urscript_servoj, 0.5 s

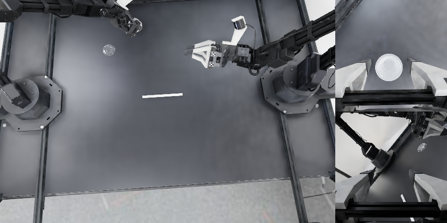R joints -14 -1 68 1 -64 48, 85 -98 158, 24 97 -4, 64 -19 -74, 59. L joints 38 16 25 0 17 0, 295 90 38, 32 -40 -86, -79 -62 0, 60. Camera -282 -7 817, 27 -1 -96, -6 -100 -1
servoj([-0.2466, -0.0236, 1.1897, 0.0113, -1.1179, 0.8312]) # right
rq_move(5) # right
servoj([0.6648, 0.2816, 0.4439, 0.0042, 0.3021, -0.0009]) # left
rq_move(3) # left

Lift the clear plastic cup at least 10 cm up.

servoj([-0.2416, -0.0222, 1.1943, 0.0087, -1.1232, 0.8254]) # right
rq_move(0) # right
servoj([0.6654, 0.2934, 0.4625, 0.0065, 0.2843, -0.0084]) # left
rq_move(108) # left
